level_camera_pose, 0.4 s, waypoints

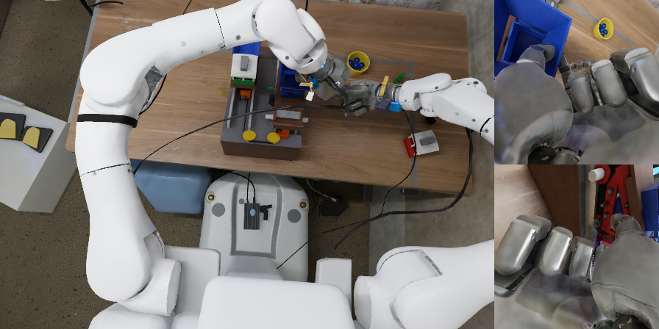R 225 835 368, -93 29 -24, -21 -93 -31, 26, tips -61 -143 236, -58 -178 236, -29 -143 139, -8 -144 134, 11 -149 126. L 159 740 387, -16 69 70, 92 37 -15, 1, tips -57 161 215, -57 171 216, -33 153 124, -12 156 120, 8 161 112. Camera 1037, 0 98 20, 100 0 0
R556709342407529476479407469026t500500500i500500500m500500500r500500500l500500500 L540685347484569570592537485001t500500500i500500500m500500500r500500500l500500500

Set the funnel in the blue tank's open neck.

R556709342407529476479407469028i500501500 L540686347486568572592535485000
